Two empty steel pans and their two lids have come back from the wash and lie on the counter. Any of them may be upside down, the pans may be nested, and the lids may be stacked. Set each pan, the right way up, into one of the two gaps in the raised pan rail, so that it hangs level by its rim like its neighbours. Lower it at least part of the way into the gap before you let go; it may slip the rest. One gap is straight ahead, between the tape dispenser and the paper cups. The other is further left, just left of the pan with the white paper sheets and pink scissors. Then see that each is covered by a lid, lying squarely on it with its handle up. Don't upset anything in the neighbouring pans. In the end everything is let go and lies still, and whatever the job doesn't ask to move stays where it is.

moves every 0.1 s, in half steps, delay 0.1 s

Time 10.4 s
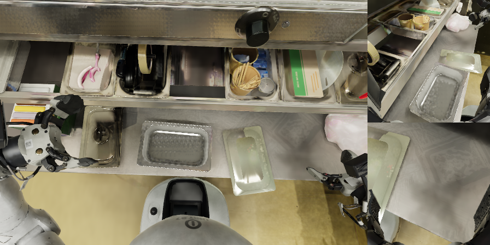C575 R609646264465556575590499543120e607646146 L458586269594500534534497406121e389646203

R479502524503494497500
R481500526506494497500
R481500526506494497500
R481500526503494497500
R479498524503494497500
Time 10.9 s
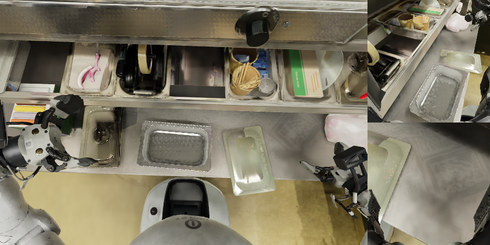C575 R605646270463555575588496547120e609646149 L458586269594500534534497406121e389646203

R483498520504494499500
R483502520506494497490
R482504522506494497490
R476504522506494497493
R476502522507492496500
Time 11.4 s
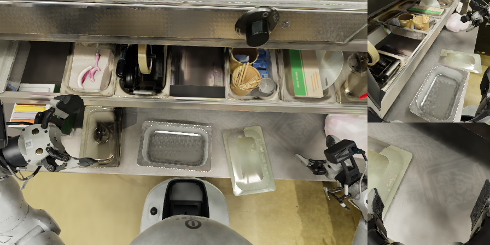C575 R600647275461553575586491551111e611647153 L458586269594500534534497406121e389646203

R476502522507492496500
R476502522506494497500
R476504522506494497500
R482502516506494497500
R480502514506494497491
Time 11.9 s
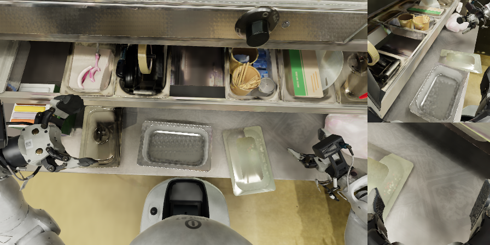C575 R595648280458550576582485555111e612649156 L458586269594500534534497406121e389646203

R478504515508492497491
R473506516510492496494
R473506516508492497500
R472504515508492497500
R473506516508492497500
